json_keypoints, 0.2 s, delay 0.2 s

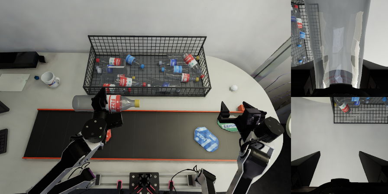R 284 -362 426, 94 1 -34, -1 100 0, 88. L 296 156 479, 99 0 -12, 12 1 99, 49. Camera 2 2 1048, 45 0 -90, 1 -100 1
{"right": {"points": [171.4, -362.9, 467.0, 284.5, -416.3, 425.9, 283.6, -308.0, 425.5]}, "left": {"points": [176.4, 156.1, 493.5, 299.6, 156.6, 513.7, 291.5, 156.2, 445.2]}}

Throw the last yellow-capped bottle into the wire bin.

{"right": {"points": [171.5, -362.9, 467.2, 284.6, -416.5, 426.0, 283.7, -307.7, 425.6]}, "left": {"points": [187.0, 144.6, 518.7, 302.0, 145.0, 482.0, 291.7, 145.0, 458.7]}}
